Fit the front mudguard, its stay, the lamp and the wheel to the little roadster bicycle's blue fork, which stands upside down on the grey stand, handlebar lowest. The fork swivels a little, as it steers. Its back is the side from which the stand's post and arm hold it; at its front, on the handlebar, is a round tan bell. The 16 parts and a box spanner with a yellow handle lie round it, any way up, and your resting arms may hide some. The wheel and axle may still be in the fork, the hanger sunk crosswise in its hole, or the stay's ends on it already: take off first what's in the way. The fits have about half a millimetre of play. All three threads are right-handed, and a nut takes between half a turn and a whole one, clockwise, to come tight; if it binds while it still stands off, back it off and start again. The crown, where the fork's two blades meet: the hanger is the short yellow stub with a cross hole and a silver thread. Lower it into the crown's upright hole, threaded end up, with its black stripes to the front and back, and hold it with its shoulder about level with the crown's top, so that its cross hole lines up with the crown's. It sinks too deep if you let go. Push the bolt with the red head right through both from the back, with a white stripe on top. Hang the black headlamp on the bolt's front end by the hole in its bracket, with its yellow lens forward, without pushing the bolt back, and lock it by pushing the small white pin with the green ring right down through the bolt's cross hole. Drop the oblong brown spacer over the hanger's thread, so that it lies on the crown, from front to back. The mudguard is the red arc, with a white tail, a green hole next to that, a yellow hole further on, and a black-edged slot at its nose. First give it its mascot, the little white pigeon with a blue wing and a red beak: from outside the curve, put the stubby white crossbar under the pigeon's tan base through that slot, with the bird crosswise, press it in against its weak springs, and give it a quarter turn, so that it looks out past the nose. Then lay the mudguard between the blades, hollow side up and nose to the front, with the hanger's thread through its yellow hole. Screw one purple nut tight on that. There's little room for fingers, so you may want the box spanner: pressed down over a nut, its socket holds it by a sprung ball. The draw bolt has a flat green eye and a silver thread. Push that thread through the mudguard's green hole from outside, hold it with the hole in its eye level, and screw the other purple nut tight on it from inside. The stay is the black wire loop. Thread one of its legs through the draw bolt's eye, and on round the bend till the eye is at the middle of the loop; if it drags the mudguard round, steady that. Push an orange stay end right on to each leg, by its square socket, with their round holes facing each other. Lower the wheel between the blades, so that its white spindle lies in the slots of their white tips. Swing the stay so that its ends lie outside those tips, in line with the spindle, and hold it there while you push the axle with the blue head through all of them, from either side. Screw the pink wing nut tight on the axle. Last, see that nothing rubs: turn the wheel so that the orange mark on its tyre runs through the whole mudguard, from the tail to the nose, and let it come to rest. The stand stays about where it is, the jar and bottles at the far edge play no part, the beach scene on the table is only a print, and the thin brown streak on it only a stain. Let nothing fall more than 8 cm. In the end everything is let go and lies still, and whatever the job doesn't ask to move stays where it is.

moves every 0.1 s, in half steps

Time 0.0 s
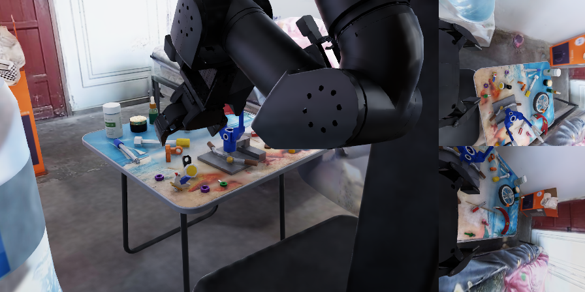C524 R546576531437556555566501575105e645535446 L482582434471584545585501553105e539534346

R503506492499494496500
R504512486499486494500
R507522475497476490500e546480549
R513532465498468486500e555474560
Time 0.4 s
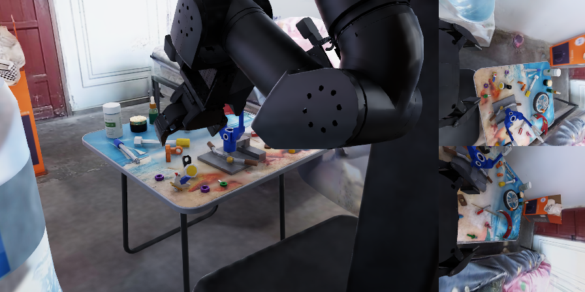C524 R547578528435558548559500581105e649534450 L482582434471584545585501553105e539534346

R515534464498464482460
R513534461496466481460
R513534463496466481460
R513532465496466483460
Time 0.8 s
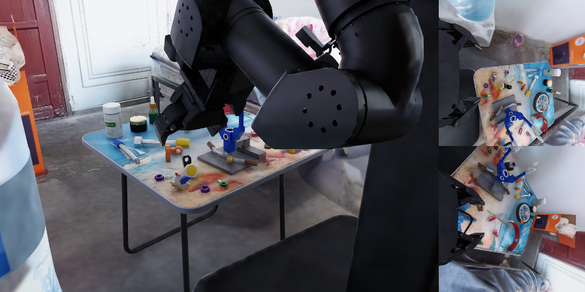C524 R549585520433567530537496593065e657529461 L482582434471584545585501553105e539534346

R513532465498466484462
R513534465498466484473
R511534463496464483488
R511532465496464483500
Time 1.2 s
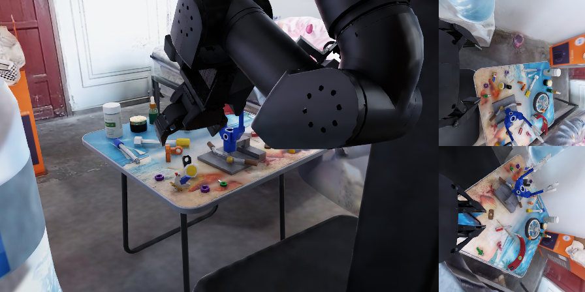C524 R552592513436576512513496599029e660524473 L482582434471584545585501553105e539534346

R512530467498466484500
R512530467498468484500
R507520479499480490500
R504516484499482492500
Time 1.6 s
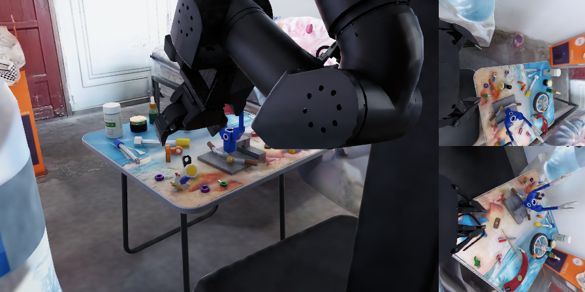C524 R554597506443582497491497600029e660521483 L482582434471584545585501553105e539534346

R506516483499482492500
R506514485499482492500
R504512484499486494500
R501508492501492496500
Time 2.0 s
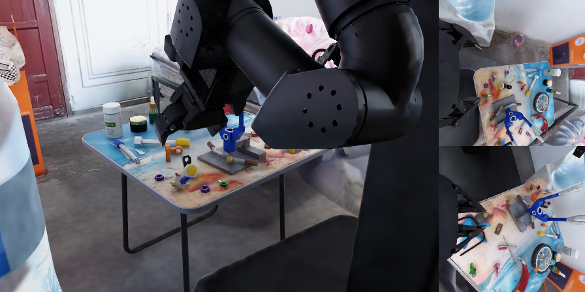C524 R555600504447585491481498598029e659520487 L482582434471584545585501553105e539534346

R503508492499492496500
R505510491499490494500
R505510491499488494500
R504510488499488496500
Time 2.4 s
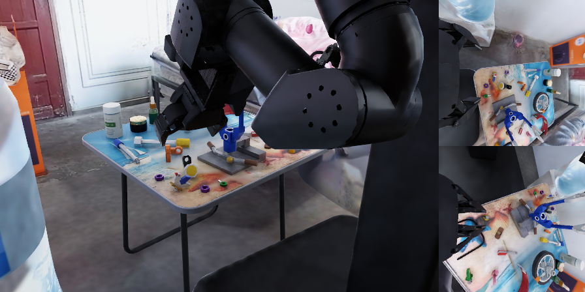C524 R556602501451586487474500597029e657520490 L482582434471584545585501553105e539534346

R501506496500494498500
hold
hold
hold
R500500498500508500500
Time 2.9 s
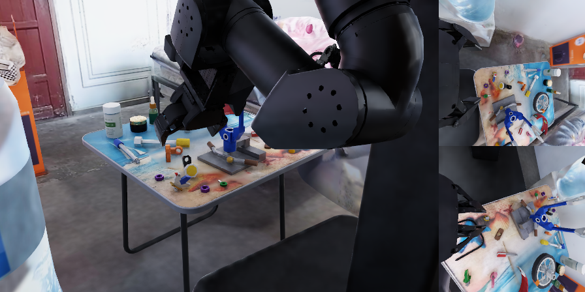C524 R556602501452587487474500596029e657520490 L482582434471584545585501553105e539534346

R500500498500514500500
R499498492498524500500
R499498492498534498500
R497498490498536500500
